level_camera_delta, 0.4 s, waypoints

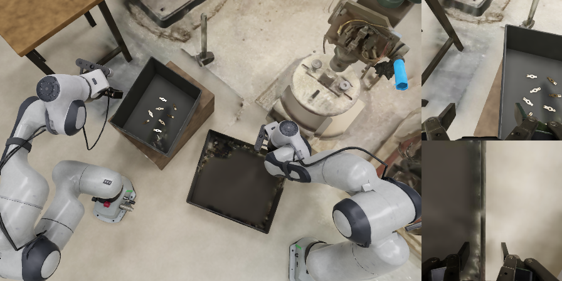R 293 1292 340, 2 100 1, 34 -1 94, 50. L -396 959 512, 13 88 46, 94 3 -33, 88. Camera 1343, 0 95 30, 100 0 0

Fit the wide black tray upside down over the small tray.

R496494498499502502450 L530490470498513502500
